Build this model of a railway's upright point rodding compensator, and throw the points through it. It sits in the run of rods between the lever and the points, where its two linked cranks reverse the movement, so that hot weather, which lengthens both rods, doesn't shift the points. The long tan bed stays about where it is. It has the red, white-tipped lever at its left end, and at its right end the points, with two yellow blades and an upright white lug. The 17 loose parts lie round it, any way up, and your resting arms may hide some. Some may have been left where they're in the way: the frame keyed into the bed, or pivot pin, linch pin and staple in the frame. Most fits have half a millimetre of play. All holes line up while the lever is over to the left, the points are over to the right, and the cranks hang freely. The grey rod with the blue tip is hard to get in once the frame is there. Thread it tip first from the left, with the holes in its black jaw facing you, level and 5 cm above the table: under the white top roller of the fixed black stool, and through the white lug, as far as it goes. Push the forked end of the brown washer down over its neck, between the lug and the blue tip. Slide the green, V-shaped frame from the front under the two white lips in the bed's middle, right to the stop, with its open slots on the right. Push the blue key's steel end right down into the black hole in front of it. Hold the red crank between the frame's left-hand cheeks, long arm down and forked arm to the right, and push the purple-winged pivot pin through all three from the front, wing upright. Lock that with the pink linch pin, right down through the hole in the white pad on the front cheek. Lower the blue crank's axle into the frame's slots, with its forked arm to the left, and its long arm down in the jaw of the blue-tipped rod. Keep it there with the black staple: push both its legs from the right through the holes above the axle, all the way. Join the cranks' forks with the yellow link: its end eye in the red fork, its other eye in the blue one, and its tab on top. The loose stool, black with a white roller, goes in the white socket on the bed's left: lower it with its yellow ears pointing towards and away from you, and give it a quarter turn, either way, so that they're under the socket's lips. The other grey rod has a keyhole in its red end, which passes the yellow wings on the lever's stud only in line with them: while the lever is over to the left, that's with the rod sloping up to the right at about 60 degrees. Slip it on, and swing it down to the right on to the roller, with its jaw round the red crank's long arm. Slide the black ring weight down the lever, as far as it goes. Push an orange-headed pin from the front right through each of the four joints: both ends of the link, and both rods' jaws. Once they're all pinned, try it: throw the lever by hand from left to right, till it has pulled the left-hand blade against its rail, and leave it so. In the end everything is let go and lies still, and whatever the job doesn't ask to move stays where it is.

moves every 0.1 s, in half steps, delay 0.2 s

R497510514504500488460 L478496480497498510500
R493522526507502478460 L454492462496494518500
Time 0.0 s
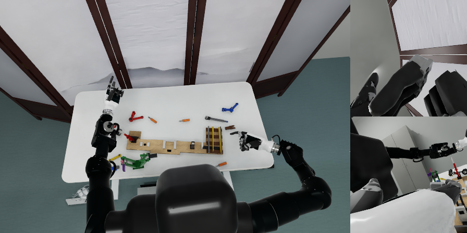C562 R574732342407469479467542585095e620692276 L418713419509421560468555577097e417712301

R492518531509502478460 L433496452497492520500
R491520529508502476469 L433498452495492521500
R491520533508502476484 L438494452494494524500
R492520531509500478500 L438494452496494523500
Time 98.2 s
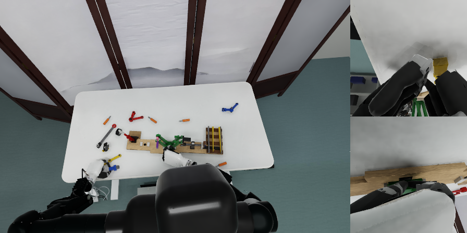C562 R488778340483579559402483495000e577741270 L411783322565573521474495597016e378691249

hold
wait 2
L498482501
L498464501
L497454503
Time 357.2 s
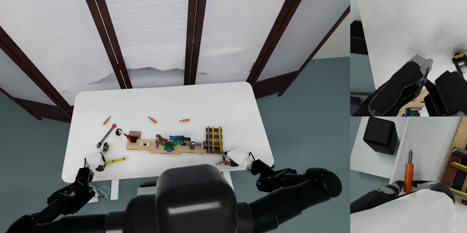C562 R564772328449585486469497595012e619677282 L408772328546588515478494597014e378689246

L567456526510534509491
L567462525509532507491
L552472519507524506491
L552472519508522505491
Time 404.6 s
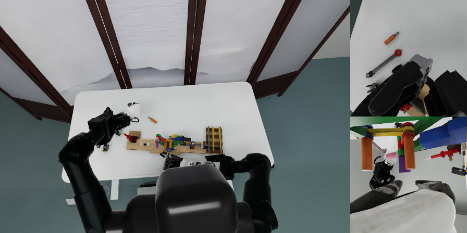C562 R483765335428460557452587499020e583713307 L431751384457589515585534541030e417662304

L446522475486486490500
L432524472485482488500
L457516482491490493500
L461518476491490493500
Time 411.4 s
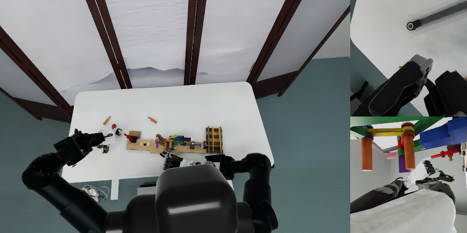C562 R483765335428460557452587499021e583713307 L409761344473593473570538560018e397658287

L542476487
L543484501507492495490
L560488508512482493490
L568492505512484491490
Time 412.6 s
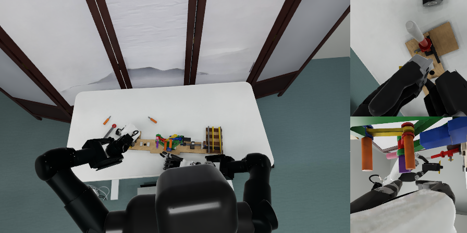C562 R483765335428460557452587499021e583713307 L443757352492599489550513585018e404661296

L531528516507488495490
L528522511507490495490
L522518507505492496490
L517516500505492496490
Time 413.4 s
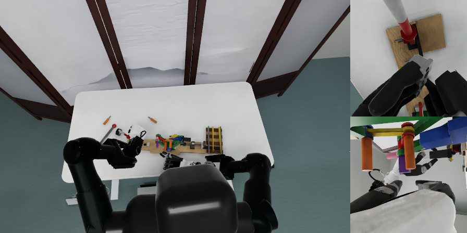C562 R483765335428460557452587499021e583713307 L451766357500600499534501594018e422663307

L518508496508494497490e577494506
L516506496e555496503
L512502498
hold
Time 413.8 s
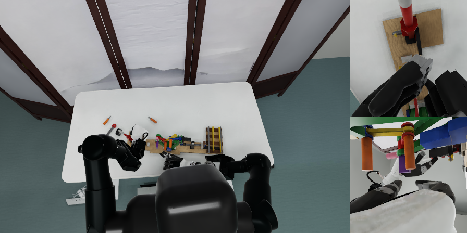C562 R483765335428460557452587499021e583713307 L454767356503600504529496596018e436660308

hold
hold
L501506497
L502512499
L501518497
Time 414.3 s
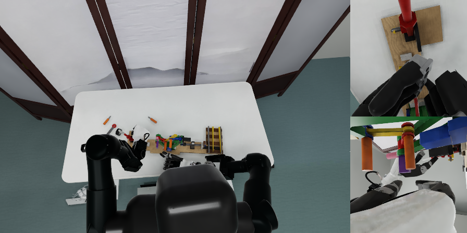C562 R483765335428460557452587499021e583713307 L455767356503600504529495595018e439660309

L502518499
L501512497
L500506500
hold
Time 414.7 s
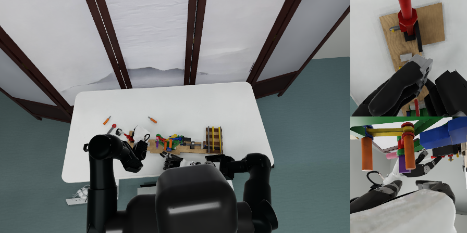C562 R483765335428460557452587499021e583713307 L455769356503600504530495595018e440662309

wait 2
L499506498
L499510498
L498512501
L498510501
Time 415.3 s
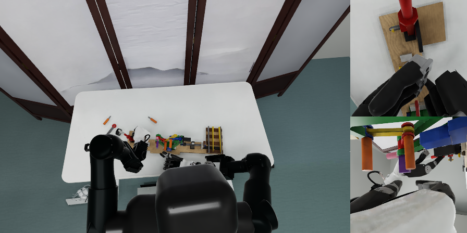C562 R483765335428460557452587499021e583713307 L455770356503600504530495595018e440663310

L499508496
L500508494
L500508494
L500508494
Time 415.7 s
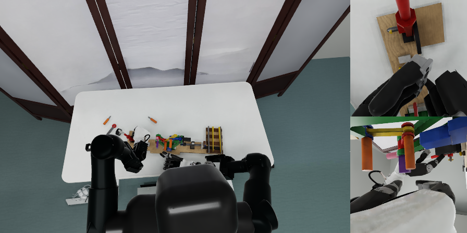C562 R483765335428460557452587499021e583713307 L455771357503600505529494595018e441664310

L500508494
L502508493
L502508493
L502508493
L502508493
L502506493
L502506493
L502508493
L502508493
L502502493
L502496493
L499496492
L498496494
L499500498
L500502500
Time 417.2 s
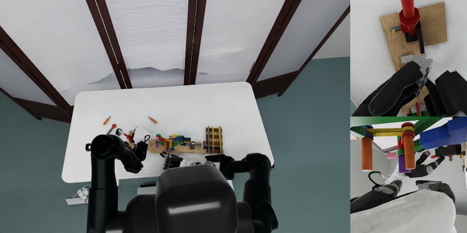C562 R483765335428460557452587499021e583713307 L455771356502600504529496595018e441663310

L498506501
L500510500
L499508498
L501508496
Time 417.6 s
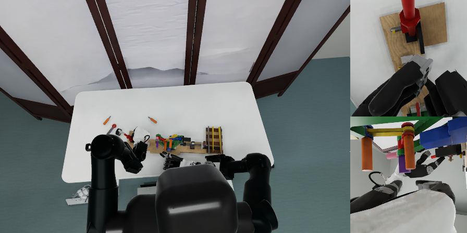C562 R483765335428460557452587499021e583713307 L455771356503600505529494595018e441663310

L500508494
L500506494
L502506493
L502506493
L502506493
L502506493
L502506493
L502506493
L502506493
L500506494
L500506494
L502502493
L502496493
L504496499
L507496506
L505498509
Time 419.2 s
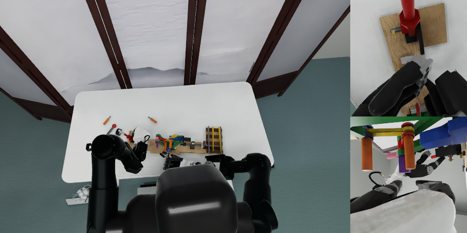C562 R483765335428460557452587499021e583713307 L455771356502600504529496595018e442663310

L504502505
L501506502
L503508501
L502508499
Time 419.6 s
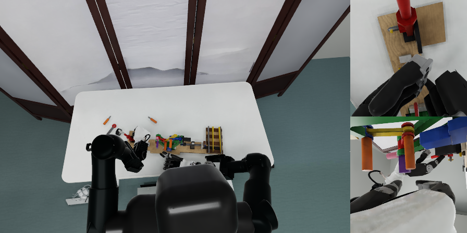C562 R483765335428460557452587499021e583713307 L455771357502600504529495596018e442663310

L503506497
L505506496
L505506496
L505506496
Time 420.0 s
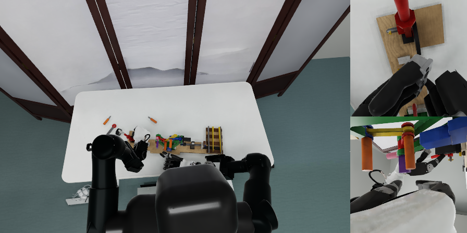C562 R483765335428460557452587499021e583713307 L455771357502600505529495596018e442664310

L505506496
L505506496
L505506496
L504506494
L504506494
L505506496
L504506494
L504506494
L504500494
L504496494
L500494494
L496494495
L495498498
L497500503
L499504503
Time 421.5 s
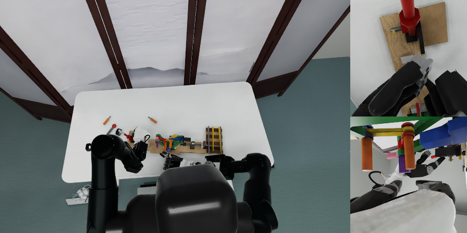C562 R483765335428460557452587499022e583713307 L455771356502600503530496595018e441663310

L499506503
L498506501
L499506498
L501504497
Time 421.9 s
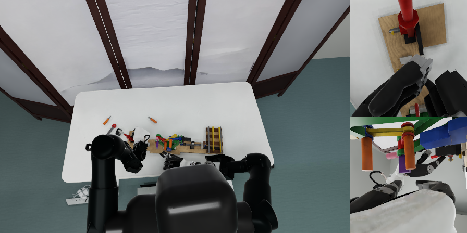C562 R483765335428460557452587499022e583713307 L455771356503600504529495596018e441664310

L501504497
L501504496
L501504496
L501504497
L501504497
L501504496
L501504496
L501504496
L501504496
L501504496
L501498496
L501494496
L508494497
L511494500
L510496503
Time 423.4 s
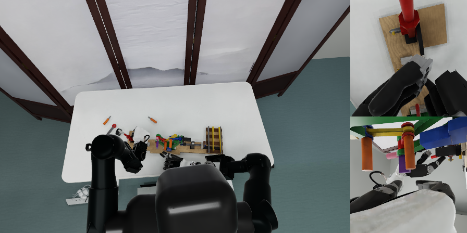C562 R483765336428460557452587499022e583713307 L455771356502600504529496596018e441663310

L508500504
L506504504
L505506502
L506506500
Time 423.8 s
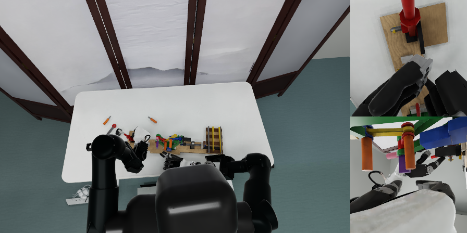C562 R483765336428460557452587499022e583713307 L455771356502600504529496596018e442663310

L505506496
L505506496
L505506496
L505506496
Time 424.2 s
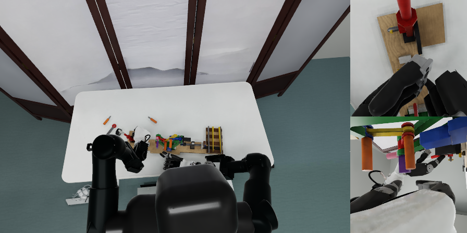C562 R483765336428460557452587499022e583713307 L455771357502600505529495596018e442664310

L504506494
L504506494
L504506494
L504506494
L504506494
L504506494
L504506494
L504506494
L504500494
L504494494
L501494497
L497494503
L498498505
L498500505
L497504503
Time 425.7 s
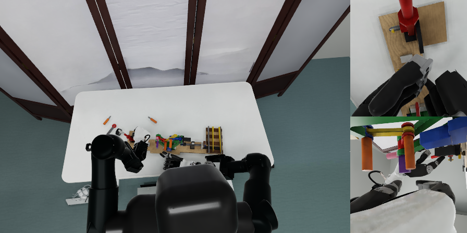C562 R483765336428460557452587499022e583713307 L455771356503600503530496595018e441663310

L499508503
L501506502
L499504498
L501504496
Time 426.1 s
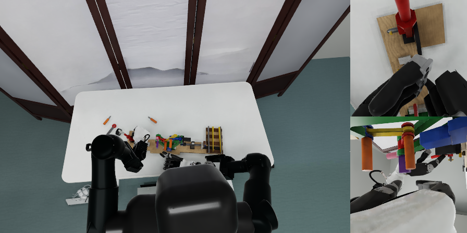C562 R483765336428460557452587499022e583713307 L455771357503600505529495596018e441664310

L501504496
L501504496
L501504496
L501504496
L501504496
L501504496
L501504496
L501504496
L501504496
L501504496
L501500496
L501494496
L504494492
L505494492
L505496496
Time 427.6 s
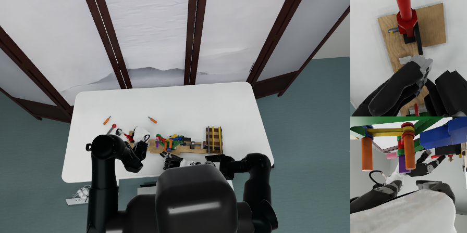C562 R483765336428460557452587499022e583713307 L455771356502600504529496595018e441664310

L504500501
L505504502
L505508502
L504506501
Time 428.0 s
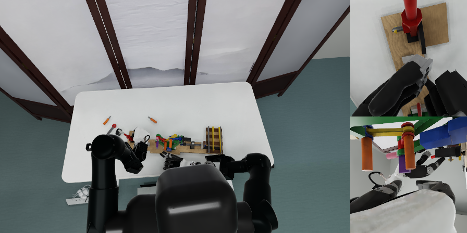C562 R483765336428460557452587499022e583713307 L455771355502600504529496596018e442663310

L505504496
L505504496
L505504496
L505504496
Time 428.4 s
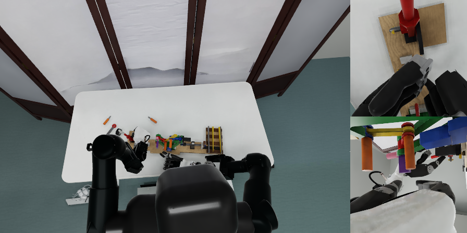C562 R483765336428460557452587499022e583713307 L455771356502600505529495596018e442664310

L505504496
L505504496
L505504496
L505504496
L505504496
L505504496
L505504496
L505504496
L504508499
L502512499
L502512499
L505510496
L506508493
L508508493
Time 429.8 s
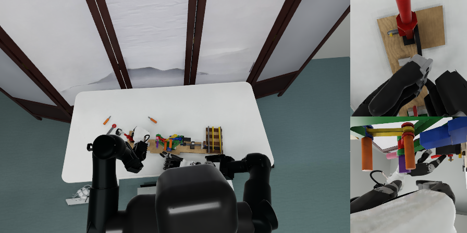C562 R483765336428460557452587499022e583713307 L454772357502600505528494596019e442664310

L508508493
L508508493
L508508493
L508508493
L508508493
L508508493
L508508493
L508508493
L507508491
L508506493497510499490
L508504493496520499490
L508504493495524498490
L508502493497524497490
L507502491497514499490e476500498
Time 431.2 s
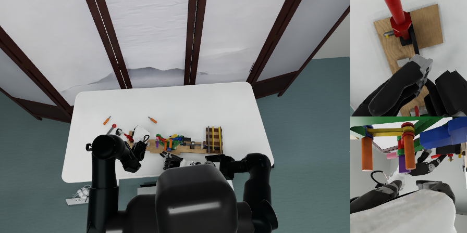C562 R483765336428460557452587499022e583713307 L454772357502600505536495593019e441664310

L510502492e481502501
L508502493
L509502495
L509502495
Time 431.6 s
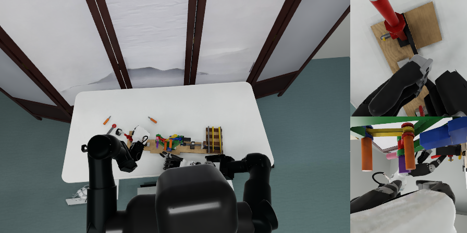C562 R483765336428460557452587499022e583713307 L454772357502600504543496590019e438664310

L509502495
L509502495
L509502495
L509502495
L509502495
L509502495
L509502495
L509502495
L503494497
L500488500500500500490
L501480502
L500472506
L497474510503498484490e452488490
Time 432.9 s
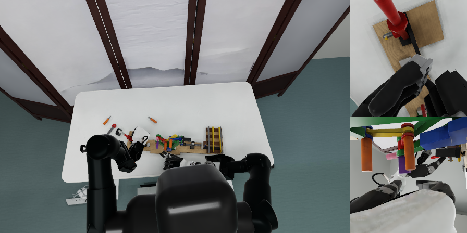C562 R483765336428460557452587499022e583713307 L454771356502600503543497590019e436663309

L493478509505496466490e417500488
L481484507503494461490
L481488505501494463490
L482486509503494463490
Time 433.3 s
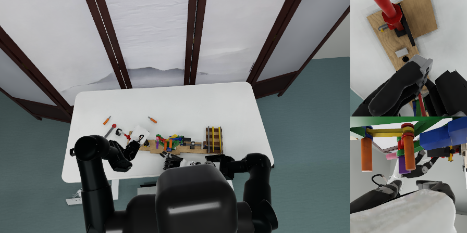C562 R483765336428460557452587499022e583713307 L457767356518598503544489589019e427662307

L484488508503494463490e392542461
L482492509503494478490e421532469
L466504506501490496490
L485502506
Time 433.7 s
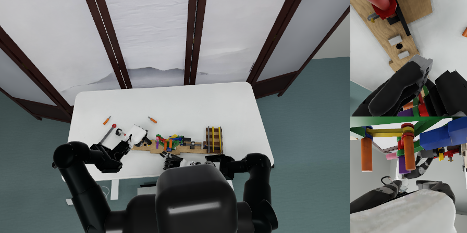C562 R483765336428460557452587499022e583713307 L457763356544590504540477589019e411666303

L489500506
L491500505
L491500505
L493498505
L495498504
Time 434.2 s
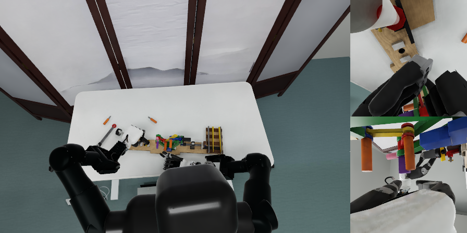C562 R483765336428460557452587499022e583713307 L455764356544590505537477590019e408667302

L497498503
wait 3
L498504501500500513490
L499508503501502525490
L513508500500508528490e524496513
L513510500498508529490e521500511
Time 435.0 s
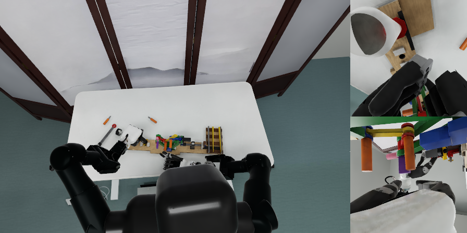C562 R483765336428460557452587499022e583713307 L453764357538592506537479590019e410667302

L506512498498504529490
L508510499500506530490
L513510500500506528490
L510512498498506529490
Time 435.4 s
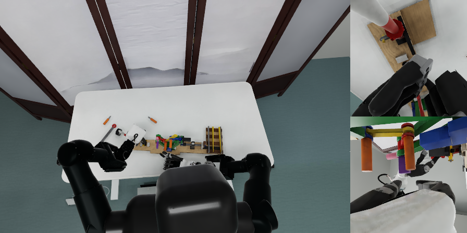C562 R483765336428460557452587499022e583713307 L453767358517598505543488589019e416665305

L509506501500504517490
L511500500
L506500500
L506500498
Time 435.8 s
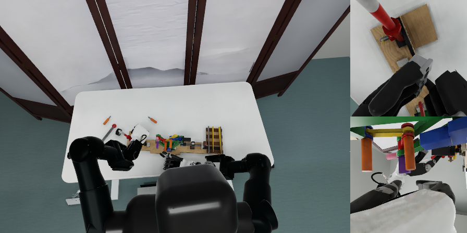C562 R483765336428460557452587499022e583713307 L454769358502600504546495589019e424665308

L504500499
L504500499
L504500499
L504500499
hold
L502504499
L502508499
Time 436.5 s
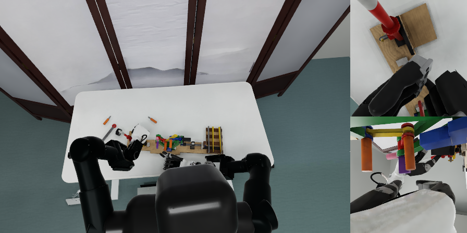C562 R483765336428460557452587499022e583713307 L454769358502600504547495588019e425665308

L500510500
L498510501e521502505
L498508501e521498505
hold
hold
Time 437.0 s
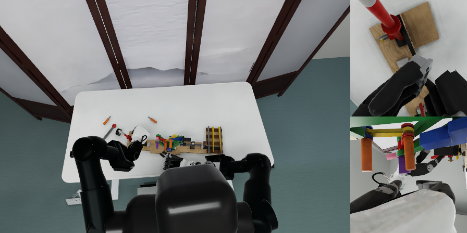C562 R483765336428460557452587499022e583713307 L454771357503600504546496588019e426665309

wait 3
L498502501
L500506500
L500506500
L499504498
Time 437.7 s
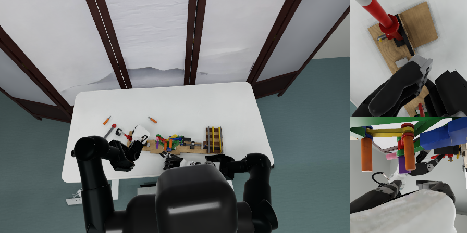C562 R483765336428460557452587499022e583713307 L455771358502600504547495588019e427666309

hold
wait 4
L499506498
L499508498
L500506500
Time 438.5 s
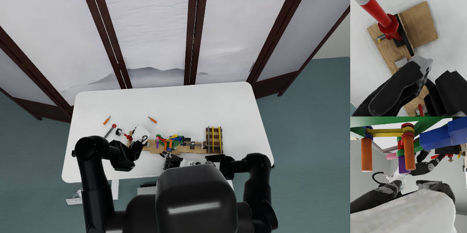C562 R483765336428460557452587499023e583713307 L454771357502600504547495588019e428666309

hold
hold
hold
L502500499500502500514
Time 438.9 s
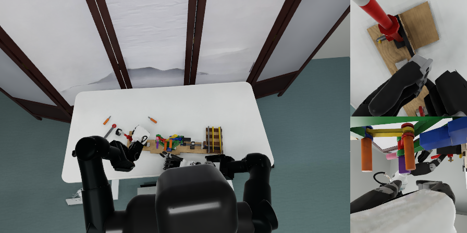C562 R483765336428460557452587499023e583713307 L454772358502600504546495588019e428667309

L502500499500502500510
L502500499500500500505
hold
hold
hold
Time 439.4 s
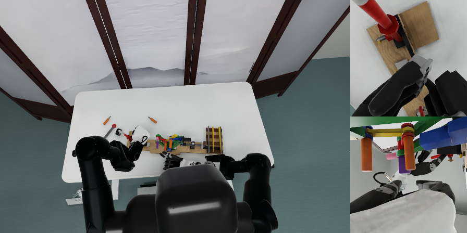C562 R483765336428460557452587499023e583713307 L454772357502600504547495588019e428667310

L502502495499498498500
L504502492499494498500
L503504490497492499500
L504506488497492499500
L504506488497496499479e525496504
L505504490498502501479
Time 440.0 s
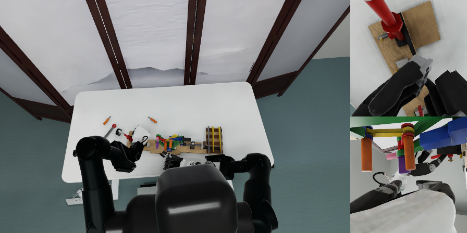C562 R483765336428460557452587499023e583713307 L454772357504600505541494591019e429667310

L503506490496502501486
L503506490496502501486
L503506490496502501486
L503506490
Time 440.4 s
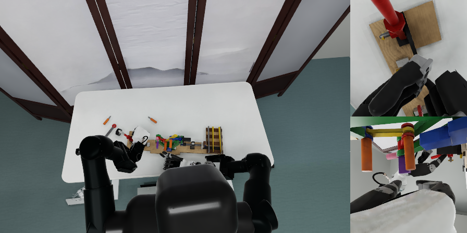C562 R483765336428460557452587499023e583713307 L455772357503600505541494591019e431666310

L503506490
L501506491
L501506491
L503506490
L503506490
L501506491
L501506491
L503506490
L501506491
L501506491
L501506491
L501506491
L501506491497502499520
L501506491497502499520
L501506491498500501513
L497500499501498502505
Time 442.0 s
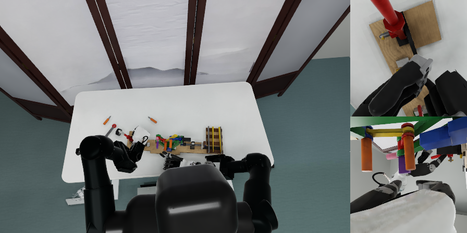C562 R483765336428460557452587499023e583713307 L455772356503600504542495591022e431666310

hold
L499498503
hold
L499498503496498489500
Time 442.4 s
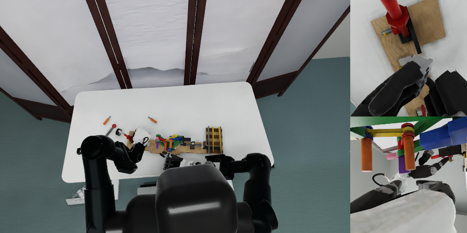C562 R483765336428460557452587499023e583713307 L455773355503600503542496591028e431666310

L499498503494496477500
L493496505495494474500
L494500500493494475500
L496500499492494473500
L494500502492494473500
